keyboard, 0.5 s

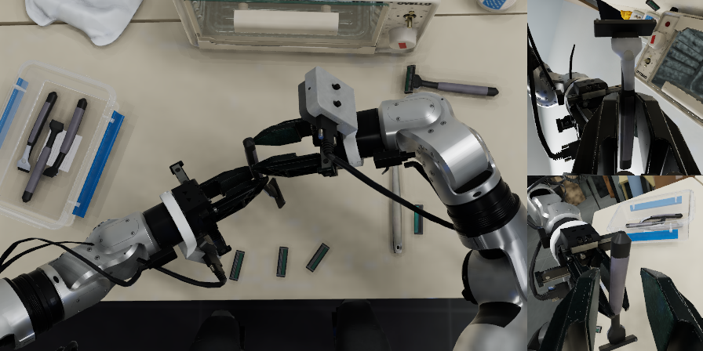R -29 671 137, -96 24 -12, -2 37 93, 28. L -36 709 117, 86 15 49, -50 40 77, 11. Camera 842, -4 99 17, 100 4 0

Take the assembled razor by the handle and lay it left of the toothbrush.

R> a1 x28 L> x11
